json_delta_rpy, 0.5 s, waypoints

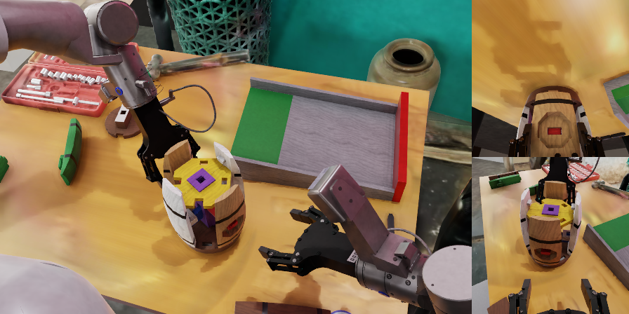R 343 -161 125, 41 78 -47, 88 -47 -1, 68. L 454 30 93, -29 -35 -89, 79 -61 -2, 61. Camera 12 -202 725, 60 17 -78, 19 -98 -8

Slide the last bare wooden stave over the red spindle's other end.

{"right": {"position": {"x": -0.1, "y": 0.1, "z": -0.3}, "rotation": {"roll": 0.0, "pitch": -0.1, "yaw": 0.0}, "grip": 0.98}, "left": {"position": {"x": -6.7, "y": -9.0, "z": -1.0}, "rotation": {"roll": -2.1, "pitch": 1.7, "yaw": 0.0}, "grip": 0.28}}
